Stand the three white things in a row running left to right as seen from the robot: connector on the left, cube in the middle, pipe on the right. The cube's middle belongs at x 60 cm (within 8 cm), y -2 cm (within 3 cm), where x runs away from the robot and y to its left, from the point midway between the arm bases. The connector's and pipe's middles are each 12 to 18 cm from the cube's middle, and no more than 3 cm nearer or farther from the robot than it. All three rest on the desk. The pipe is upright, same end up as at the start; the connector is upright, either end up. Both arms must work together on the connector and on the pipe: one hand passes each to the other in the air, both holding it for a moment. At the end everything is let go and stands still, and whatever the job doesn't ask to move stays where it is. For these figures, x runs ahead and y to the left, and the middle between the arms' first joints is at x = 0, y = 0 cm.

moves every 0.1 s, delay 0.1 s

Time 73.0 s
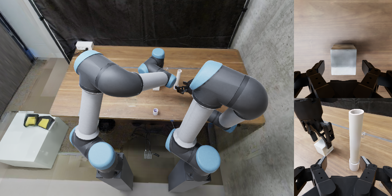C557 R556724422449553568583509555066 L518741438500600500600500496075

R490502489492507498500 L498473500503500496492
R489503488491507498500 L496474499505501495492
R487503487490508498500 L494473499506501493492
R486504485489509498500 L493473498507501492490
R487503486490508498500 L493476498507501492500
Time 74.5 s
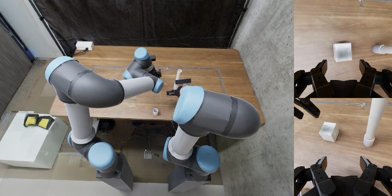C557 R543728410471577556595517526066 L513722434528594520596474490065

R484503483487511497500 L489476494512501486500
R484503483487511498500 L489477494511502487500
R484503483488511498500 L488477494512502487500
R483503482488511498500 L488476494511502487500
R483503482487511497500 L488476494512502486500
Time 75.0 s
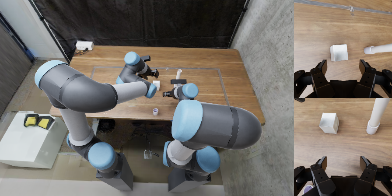C557 R538729405478585548598518513066 L510716432541586530591462485065

R483503483487511497500 L488476494511502486500
R484503483487511497500 L488476494511502486500
R484503483487511497500 L488476494511501487500
R484503483487511497500 L488476494512501487500
R484503483488511497500 L489476494512501487500
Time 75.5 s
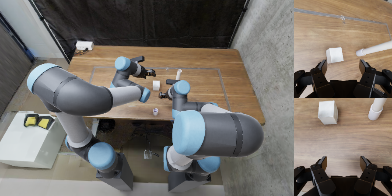C557 R533731400486592538599516499066 L506710430553576538585451479065

R483503483488511497500 L489476494512501487500
R483503482488511497500 L488476493512502487500
R483503482487511497500 L488476493511502486500
R483503482487511497500 L488476493511502487500
R483503482487511497500 L488477493511502487500
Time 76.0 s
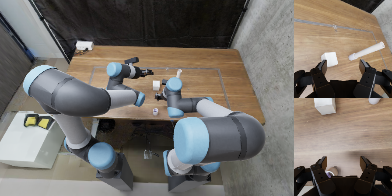C557 R527732394492596527598512486066 L503704428563563545577443472065

R483504482487511497500 L488478493511501487500
R483504482487511497500 L488478493511501487500
R484504483487511497500 L488479494511501487500
R485504484488510497500 L488479494511501487500
R486504485489509498500 L488480494510502487500
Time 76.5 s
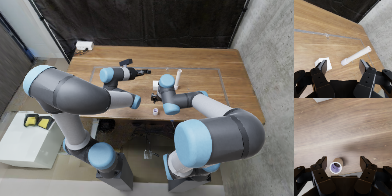C557 R522733389497599514596507474066 L500697426572548550568436464065

R488503486490508498500 L489480494510502488500
R489503488491507498500 L489482494509501489500
R490503489492506498500 L490484494508501490500
R493502492494505499500 L491485495508501491500
R495502495496504499500 L492487496507501491500
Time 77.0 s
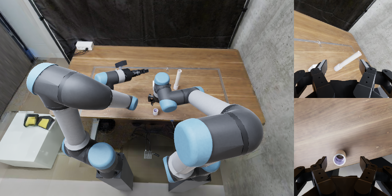C557 R518734385499600504594502466066 L497691425578534553559432456065

R497501497497503499500 L493488496506501492500
R498501498 L493489497506501493500
R499501498 L494490497505500494500
R499501499 L494490497505500494500
L495491498504500495500
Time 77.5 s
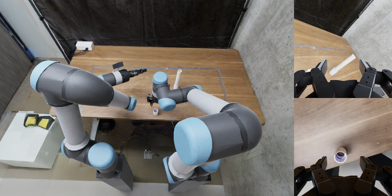C557 R517734384500600501593500463066 L495688423581524554553430451065

R499501499 L495492498504500495500
L495493498503500496500
R500501499499501500500 L496493499503500496500
L496495499503500497500
L497495500502500497500
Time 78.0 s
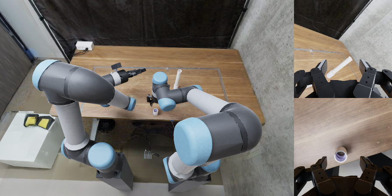C557 R517734384500600501593500463066 L494686422582518554549430449065

L497495500502500498500
L497495500502500498500
L497495500502500498500
L497495500502500498500
L497495500503500497500
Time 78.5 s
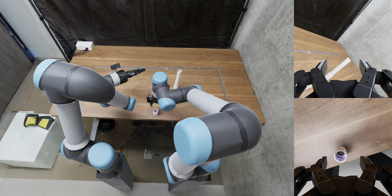C557 R517734384500600500593500463066 L494685422583515554547430447065

L497495500503500497500
L497495500503500497500
L497495500502500498500
L497495500502500498500
L497495500502500498500
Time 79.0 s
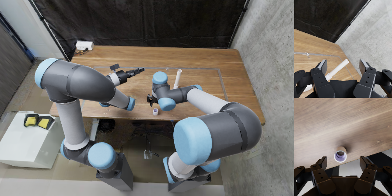C557 R517734384500600500593500462066 L493684421583512554545430445065

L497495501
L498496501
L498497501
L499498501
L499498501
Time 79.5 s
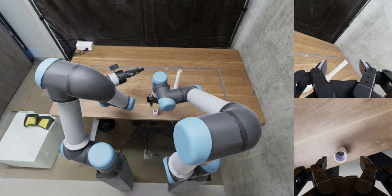C557 R517734384500600500593500462066 L493683421583510554544430445065

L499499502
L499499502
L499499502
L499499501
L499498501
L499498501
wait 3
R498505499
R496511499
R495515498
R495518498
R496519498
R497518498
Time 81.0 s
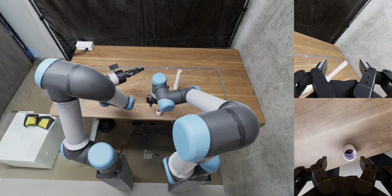C557 R516737384500600500593500463066 L492682422583509554544430444065

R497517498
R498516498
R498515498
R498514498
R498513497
